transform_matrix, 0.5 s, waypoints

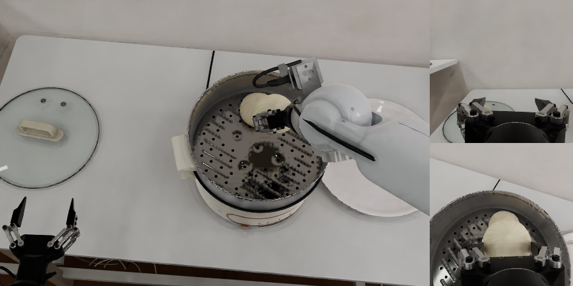R 597 -111 252, 47 22 -86, 42 -91 -1, 77. L 380 306 202, 98 13 -17, 12 -99 -6, 90. Camera 111 -53 1089, 44 6 -90, 13 -99 0
right matrix: 0.776 0.423 0.467 0.597 0.359 -0.906 0.224 -0.111 0.518 -0.006 -0.855 0.252; gripper: 0.077
left matrix: 0.175 0.118 0.977 0.380 -0.040 -0.991 0.127 0.306 0.984 -0.062 -0.169 0.202; gripper: 0.090

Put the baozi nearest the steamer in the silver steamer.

right matrix: 0.784 0.406 0.469 0.586 0.348 -0.914 0.209 -0.024 0.514 -0.001 -0.858 0.186
